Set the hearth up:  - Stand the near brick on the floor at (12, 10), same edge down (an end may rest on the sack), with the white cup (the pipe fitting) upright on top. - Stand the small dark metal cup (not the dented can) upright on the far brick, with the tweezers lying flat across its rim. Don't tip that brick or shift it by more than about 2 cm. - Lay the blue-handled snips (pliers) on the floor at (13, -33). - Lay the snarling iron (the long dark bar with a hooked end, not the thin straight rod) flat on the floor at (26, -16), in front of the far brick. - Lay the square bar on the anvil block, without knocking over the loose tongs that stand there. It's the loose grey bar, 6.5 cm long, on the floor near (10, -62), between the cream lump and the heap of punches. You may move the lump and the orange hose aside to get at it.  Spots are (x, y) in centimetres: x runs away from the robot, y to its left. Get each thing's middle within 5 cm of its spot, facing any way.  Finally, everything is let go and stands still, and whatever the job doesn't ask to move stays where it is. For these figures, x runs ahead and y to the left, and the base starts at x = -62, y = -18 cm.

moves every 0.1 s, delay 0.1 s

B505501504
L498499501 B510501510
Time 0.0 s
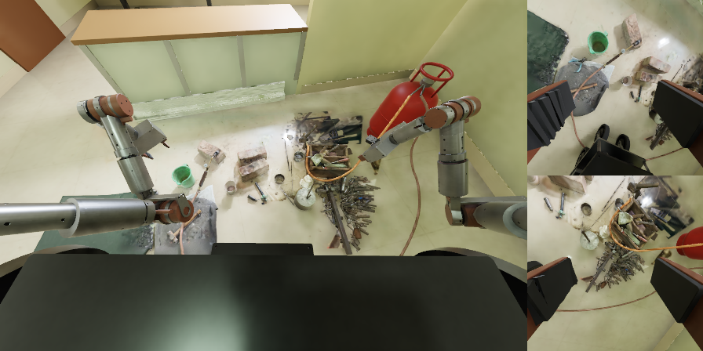C561 R612645360498595532576480562072e649623289 L392646363501596529578481560072e420628292 E500561

L498498501 B515502515
B518502517
B519503519
B519503520
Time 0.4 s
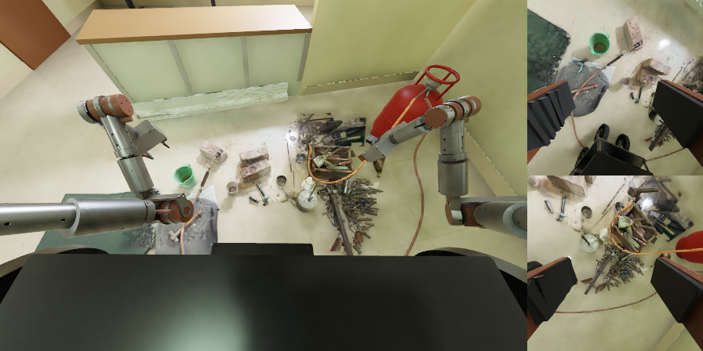C562 R609649358498595532576480562072e646627285 L389650361501596529578481560072e417631289 E500561

B519503520
B519503520
B519503519
B519503519
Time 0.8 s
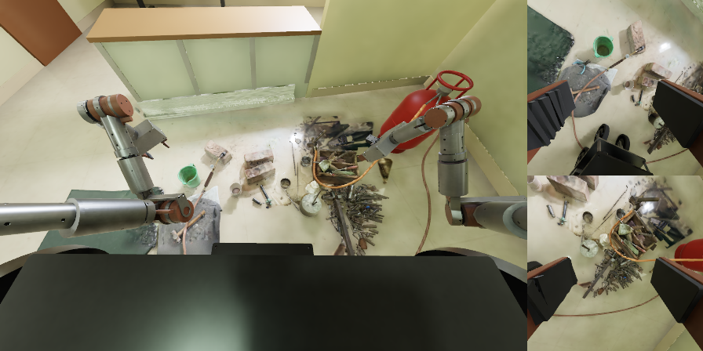C562 R606648359498595532575480563072e644625286 L386649358500596529577481561072e415630287 E500561

B520503520
B520503520
B520502520
B520502520
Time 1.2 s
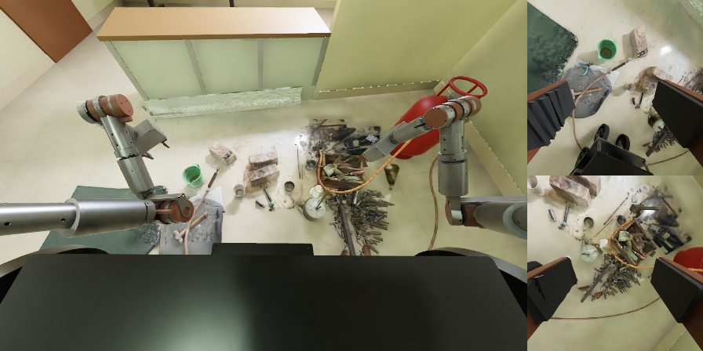C561 R610646358498595532575480563072e648624285 L390647360500596529578481560072e419629288 E500561

B519502520
B519503520
B519503519
B519503520
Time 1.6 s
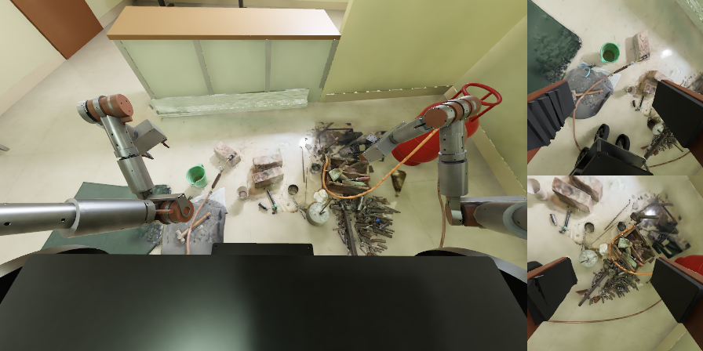C561 R607645360498595532575480563072e645623288 L387646360500596529577481561072e416627290 E500561

B519503520
B520503520
B520503520
B520503520
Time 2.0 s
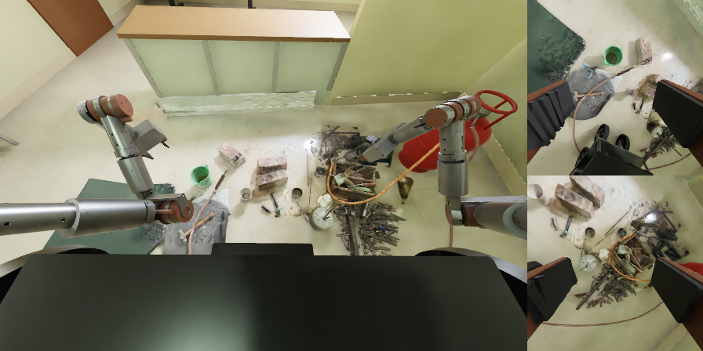C562 R609646360498595532575480563072e647624287 L389647360500596529577481561072e418629290 E500561

B520503519
B519503519
B519502520
B519502520
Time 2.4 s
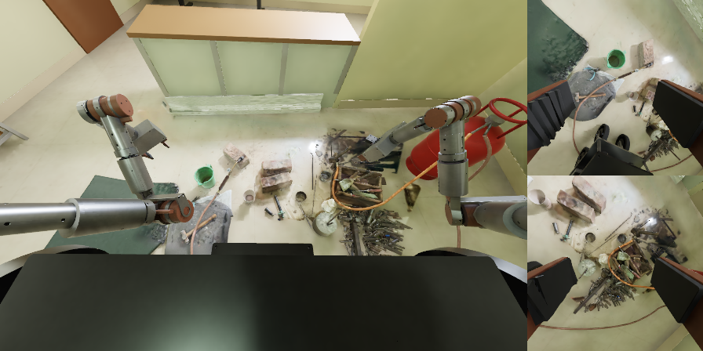C562 R610647358499595532576480562072e647625285 L391648362501596529578481560072e419630290 E500561

B519502520
B520503520
B520503520
B520503519
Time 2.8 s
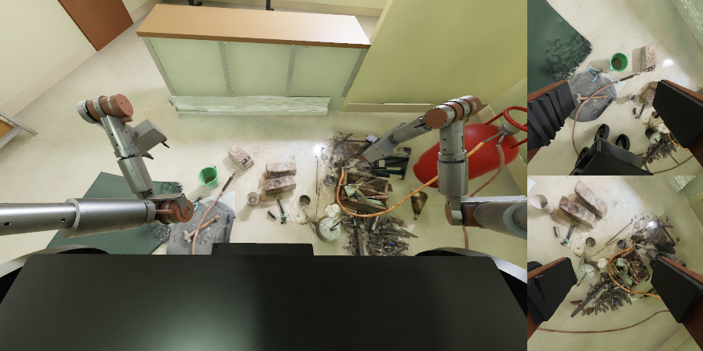C561 R609645358498595532575480563072e646622286 L389646359500596529577481560072e418627288 E500561

B520503519
B519503520
B519502520
B519502520
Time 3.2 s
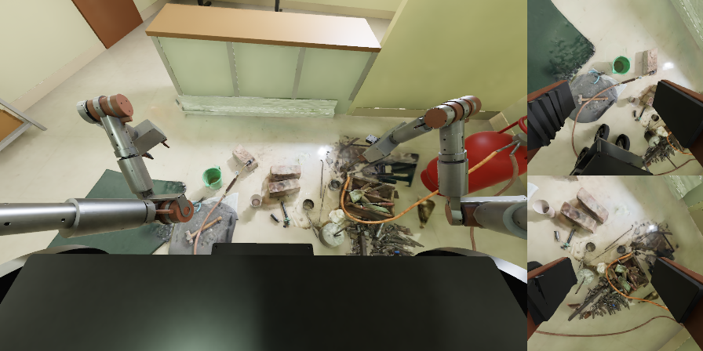C561 R610648360498595532575480563072e648626288 L390649359500596529577481561072e419631289 E500561

B519502520
B520503520
B520503520
B520503520
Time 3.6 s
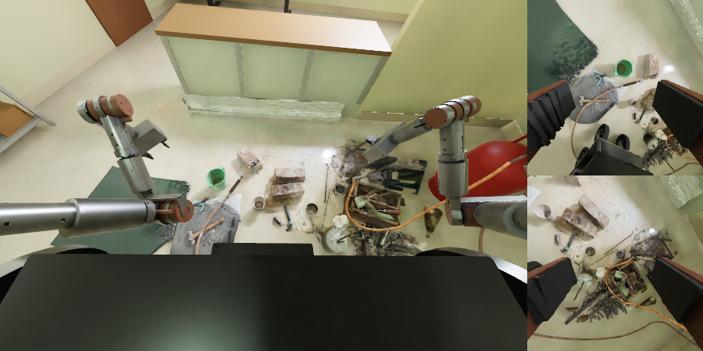C562 R609643358498595532575480563072e647621285 L389644358500596529577481561072e418626287 E500561

B520503519
B519502519
B519502520
B519502520
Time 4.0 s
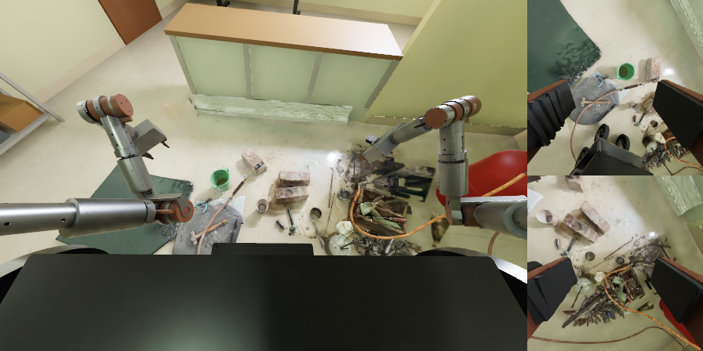C562 R610647352498595532576480562072e647625280 L390648355501596529578481560072e418630284 E500561

B520503520
B520503520
B520503520
B515502514
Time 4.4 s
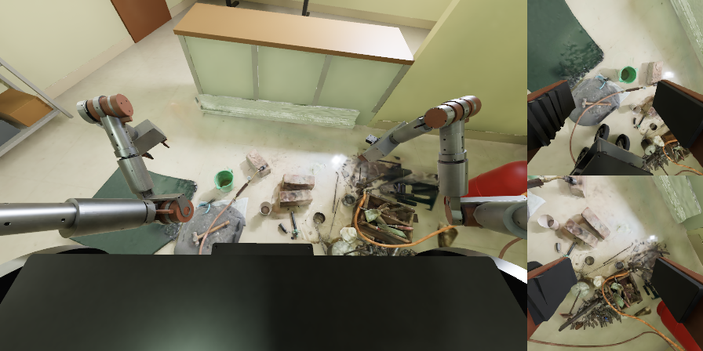C562 R607647359498595532575480563072e645625286 L387648361500596529578481560072e416629290 E500561

B510501509
hold
hold
hold
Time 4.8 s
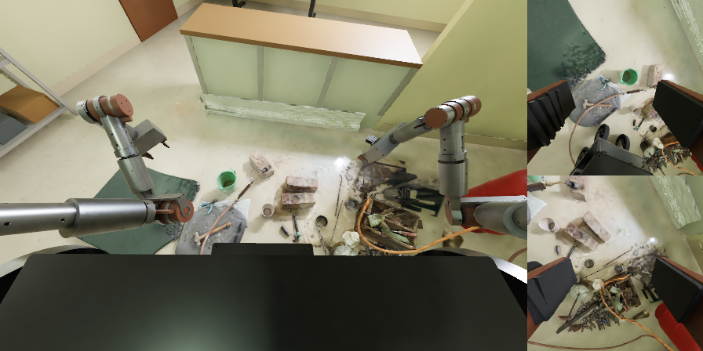C562 R610646358498595532576480562072e647624285 L390647360500596529578481560072e419628289 E500561

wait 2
R501500503500501500500e499500501
R503500511501506502500e496501503
R506501521502512504500e491502504
R510502530503517506500e486503507
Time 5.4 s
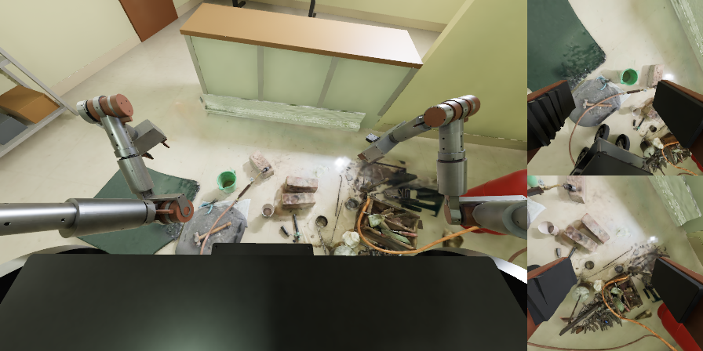C562 R611646361499594533580481557072e646624286 L390647360500596529578481560072e419628289 E500561

R514504537503521507500e482504510
R518507541502525508500e478503513
R520511542502528509500e474503514
R522517541501530509500e470502515
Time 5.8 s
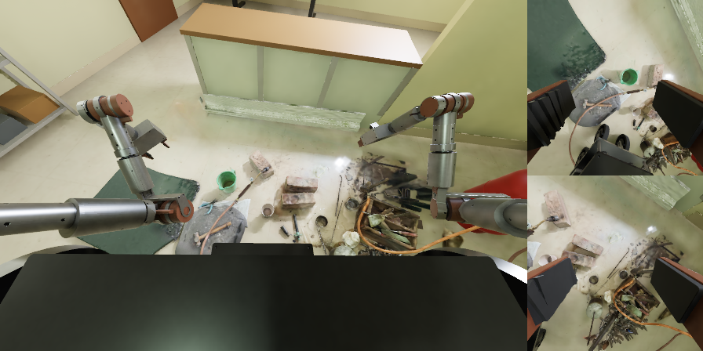C562 R619649377501593537596489525072e638625290 L390647360501596529578481560072e419628289 E500561

R522525538500531509500e467500517
R519532533498531509500e465499518
R514540526496531509500e463496519
R505546519495529508500e461494519
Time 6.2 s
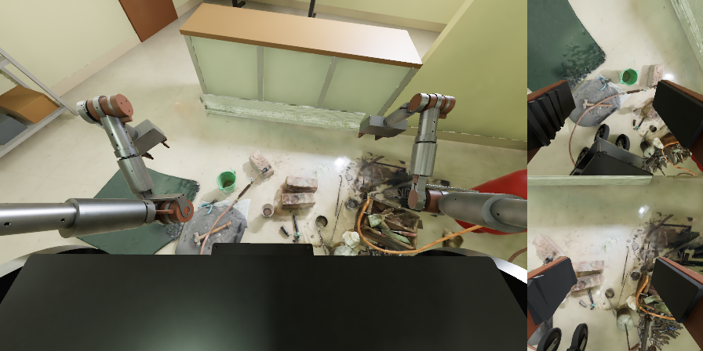C561 R629662393507594534597502476072e623625298 L390647360501596529578481560072e419628289 E500561

R493551511493526507500e459492518
R481554503492523505500e458489518
R467555497491520504500e458486517
R453553492491515504500e458483516
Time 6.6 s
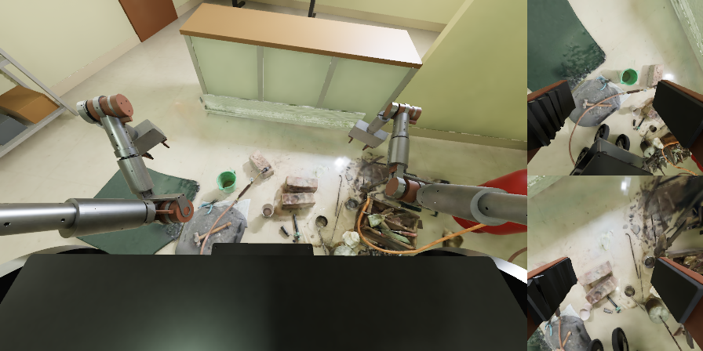C561 R626685397510597521580504440072e606621306 L390647360501596529578481560072e419628289 E500561

R441548488491511504500e459482514
R431543483491507503500e461480513
R424534482493503502500e462479510
R419527480494500502500e464479508
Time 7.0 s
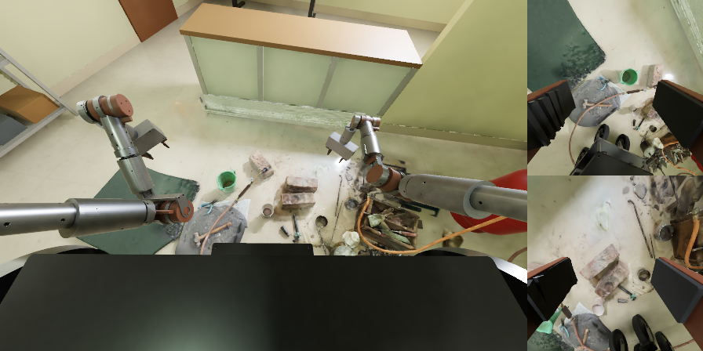C561 R600706391509599506569498427072e589613312 L390647360501596529578481560072e419628289 E500561

R416520479496498503500e467479507
R418512479497496504500e469480504
R421507478498494504500e473480504
R428502480499494504500e476483502
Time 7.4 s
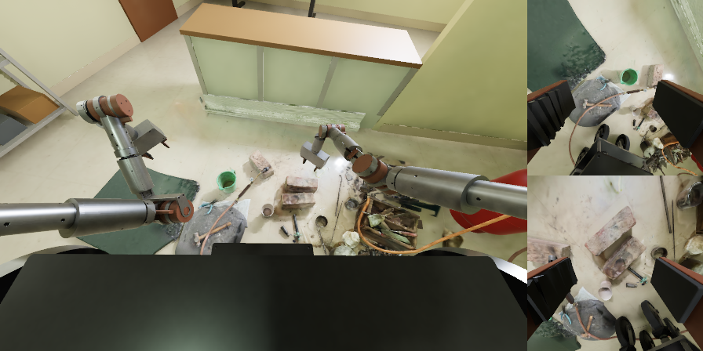C561 R565714382505600500572497430072e575604314 L390647360501596529578481560072e419628289 E500561

R437499481500495503500e482484502
R450496485500495503500e484488500
R462497488500496503500e492490502
R477498493e499495502
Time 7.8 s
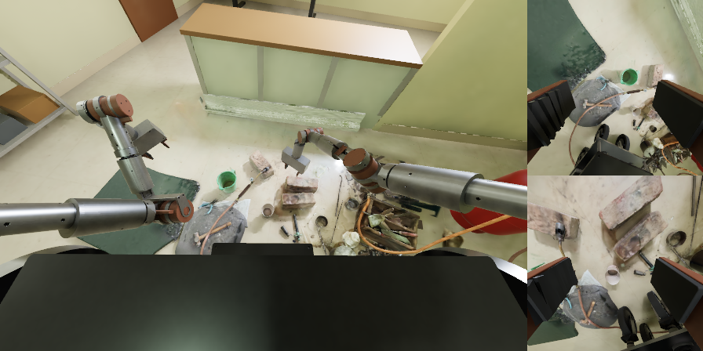C561 R541714374501600500577500436072e566598314 L390647360500596529578481560072e419628289 E500561

R491499497e504500502
Re505503500
R504501502
hold
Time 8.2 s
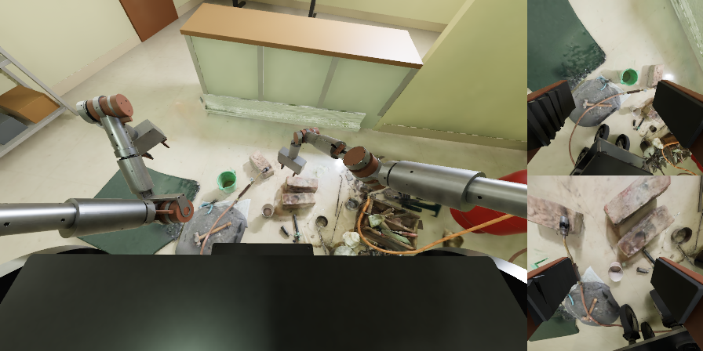C561 R537713373500600501577501437072e566597315 L390647360500596529578481560072e419628289 E500561

hold
R500503501500500500473 L500504500
R499506502500500500473 L500508500
R498508502500500500493 L500509500
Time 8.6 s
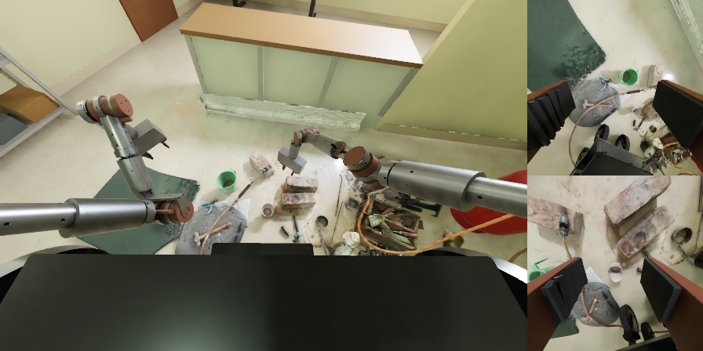C561 R537714374500600501577501437048e566598315 L390647360501596529578481560072e418629289 E500561

R498508503 L500509500e487517501
R499508503 L500509500e484518501
R499508503 L499510500
R498507502 L500509500
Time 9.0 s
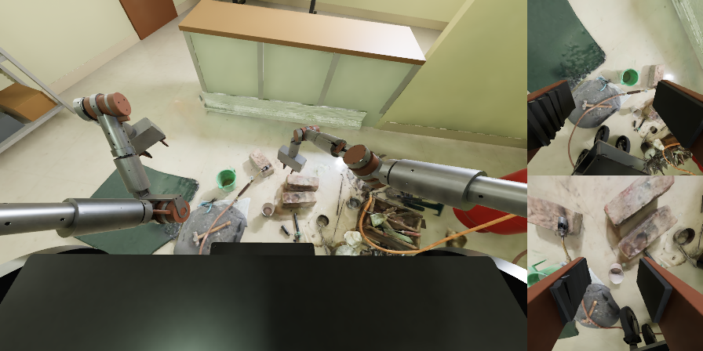C561 R538714377500600501578501437045e567599317 L391647361500596530578481560072e416632291 E500561

R498507503 L500509501
R499508503 L500509500
R499508503 L500509500e490515502
R498508503 L500509500e488515502
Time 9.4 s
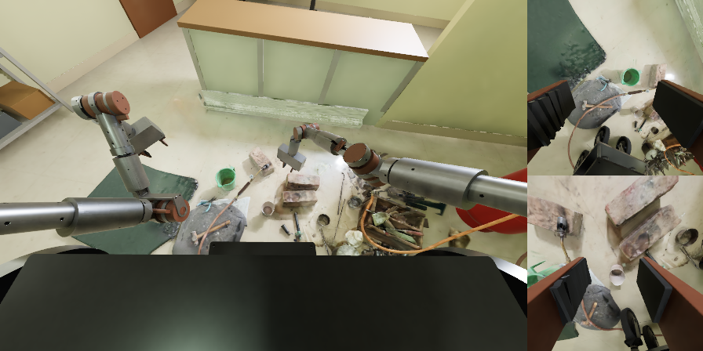C561 R536713376500600501577501436045e565598316 L390647361501596530578481559072e414632291 E500561

R498508503 L499509500
R499508503 L500509501
R499507503 L500509500
R498507503 L500509500
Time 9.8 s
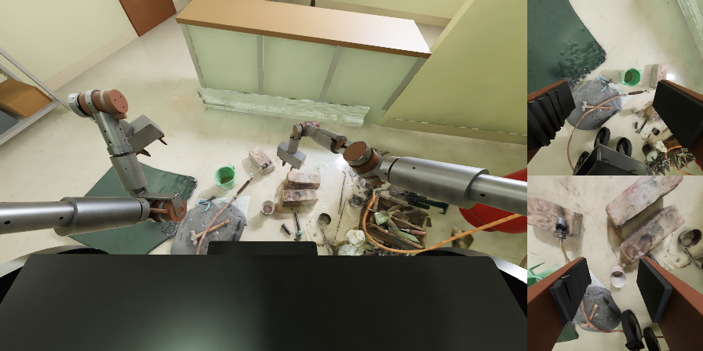C562 R534710379500600501578501437045e564597318 L389645361500596529578481560072e411632293 E500561

R498508503 L500509501
R498508502 L500509501
R498508502 L500509500e494513502
R499507503 L500508500e493514505
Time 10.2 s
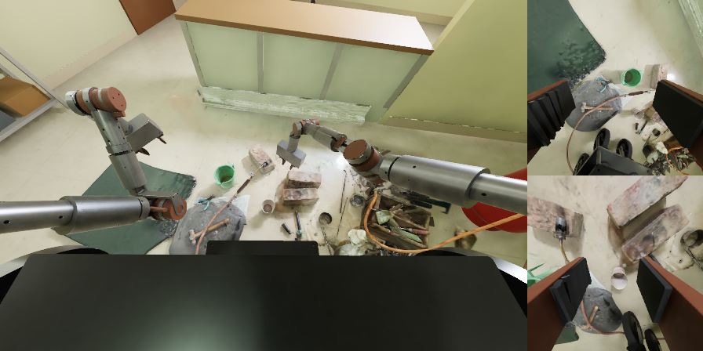C561 R531702380500600501578501437045e561590319 L387637362501596530578481560072e408625295 E500561

R499509504 L499510501
R498508503 L500509500
R498508503 L500509500
R498508503 L500509500
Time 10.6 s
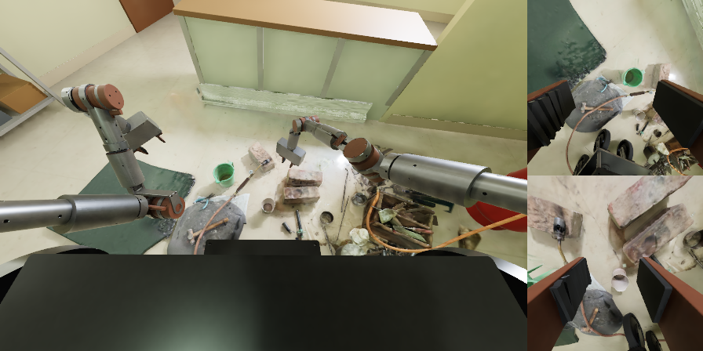C561 R535704381500600501577501437045e565593319 L391640361501596529578481560072e411630296 E500561

R498507502 L500509501
R499507503 L500509501
R499507503 L500508499
R498509503 L500509500
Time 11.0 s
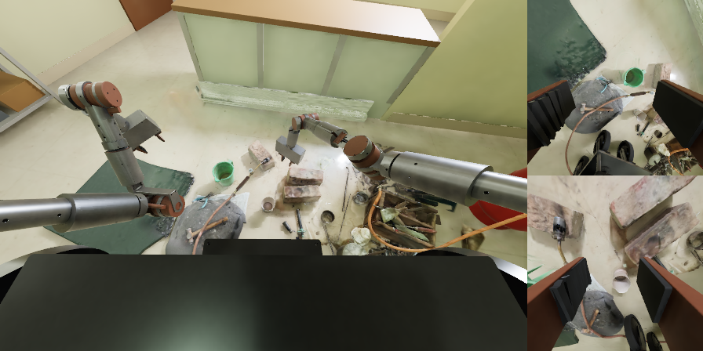C562 R531703382500600501577501437045e562593319 L388640362501596529578481560072e407630297 E500561

R498508503 L500509501
R499508503 L500509501
R499508503 L500509500
R498508503 L500509500
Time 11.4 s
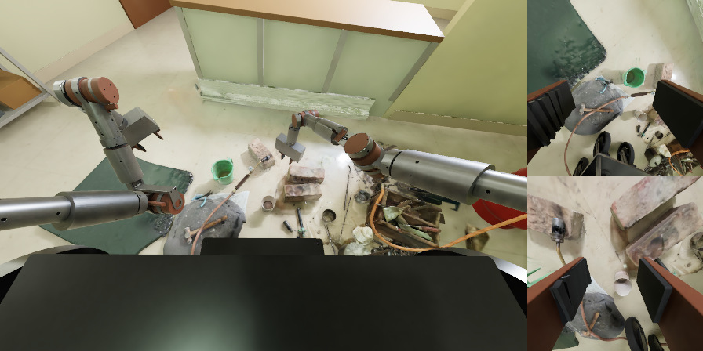C562 R527696381500600501578501437045e559587319 L385633359501596529577481560072e405625296 E500561

R498508503 L500509500
R499508503 L500509501
R499507503 L500509501
R498507502 L500509500
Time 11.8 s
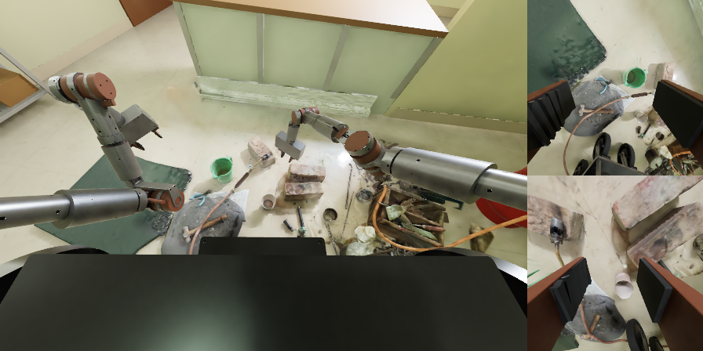C561 R532692387500600501578501437045e563585323 L390630363501596529578481560072e409623303 E500561

R498508502 L500509500
R499508503 L500508500e506511508
R499509504 L500510501e507511507
R498508503 L501509500
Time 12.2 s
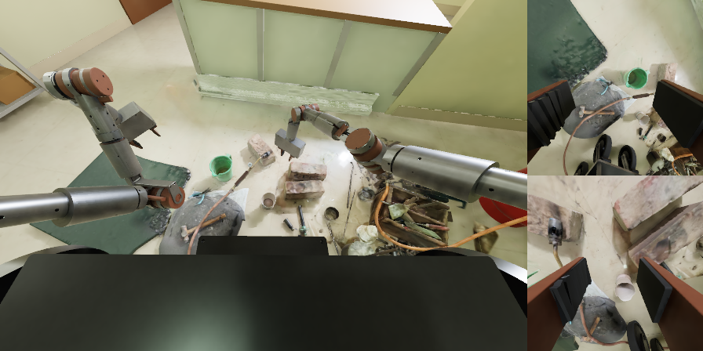C561 R529696386500600501577501437045e560590323 L387633363500595530578481560072e407627304 E500561

R498508502 L500509500
R498507503 L500509501
R498507503 L500509500
R498508503 L500509500
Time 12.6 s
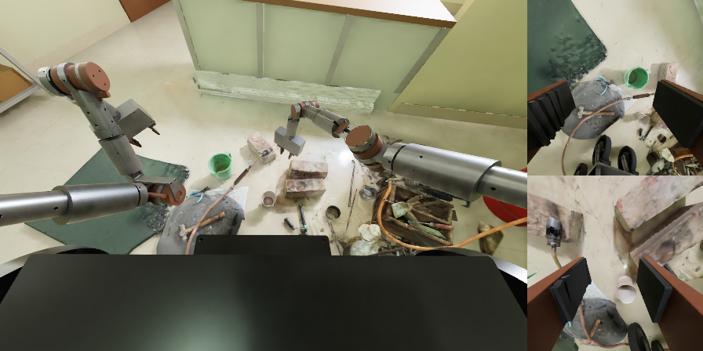C561 R530691385500600501578501437045e562586321 L389629359501596529577481560072e411624302 E500561

R499508503 L500509500e508509505
R499508503 L500509501e509509505
R499507503 L501508500
R498506502 L500507500
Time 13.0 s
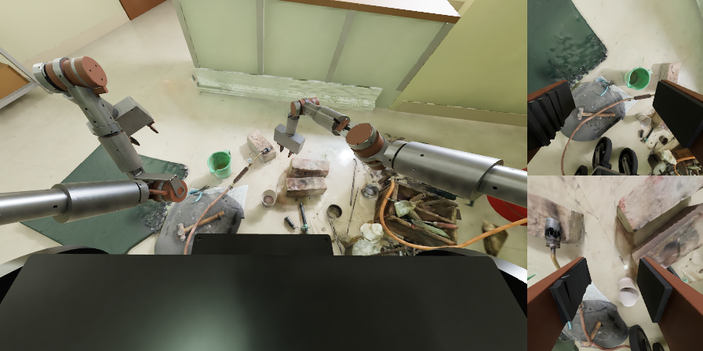C562 R529686385500600501578501438045e562583320 L389625357500596530577481561072e413620302 E500561

R499505502 L500506501
R499505502 L500506500
R499505502 L500506500e509503501
R499504501 L500505500e510503505
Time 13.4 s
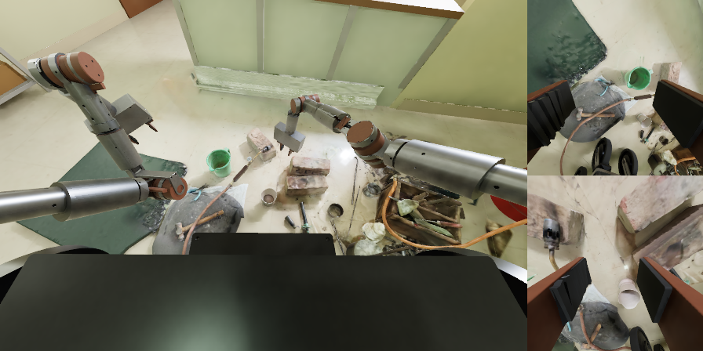C561 R532686388500600501577501437045e564583323 L392625361500596530578481560072e415620307 E500561

R499505502 L501506501
R499504501 L500505500
R499504501 L500504500
R499503501 L500503500e508500501
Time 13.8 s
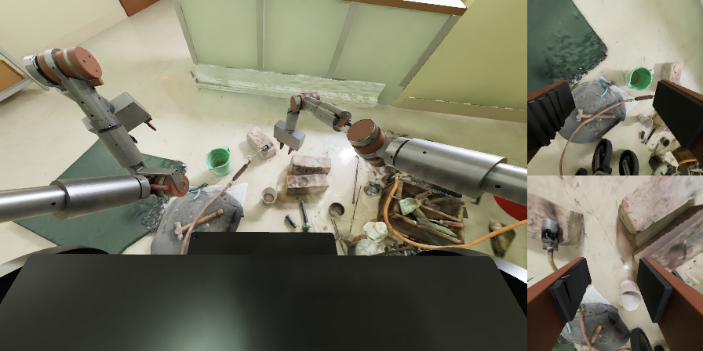C561 R530682385500600501578501437045e563580320 L390621357500595530578481560072e416617304 E500561

R499503502 L500504500e509502506
R499504502 L501504501
R500503501 L500503500
R500503501 L500503500
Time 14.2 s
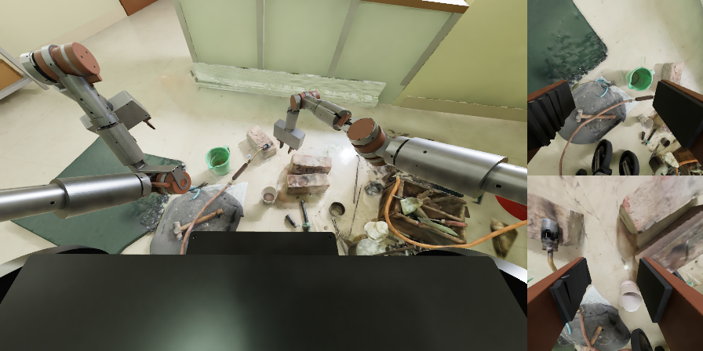C562 R531683387500600501577501437045e564582322 L392622359500595530578481560072e420617307 E500561

R499503501 L500503501e507501502
R499502501 L500502500e509499501
R500502501 L501503500
R500503501 L501504500
